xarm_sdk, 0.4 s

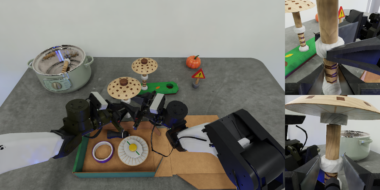R 434 25 155, 42 90 13, 91 -42 -1, 33. L 430 27 115, 62 -74 -27, -77 -64 1, 19. Camera 73 -34 605, 65 0 -76, 0 -100 0
right.set_servo_cartesian([433.8, 24.7, 154.9, -3.7, -82.5, -111.0])
right.set_gripper_position(314)
left.set_servo_cartesian([429.9, 26.7, 114.9, 178.5, -74.5, -48.5])
left.set_gripper_position(185)

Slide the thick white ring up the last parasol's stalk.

right.set_servo_cartesian([434.2, 23.5, 187.2, -7.6, -82.6, -107.2])
right.set_gripper_position(243)
left.set_servo_cartesian([430.1, 26.0, 116.1, 179.9, -74.6, -50.0])
left.set_gripper_position(0)
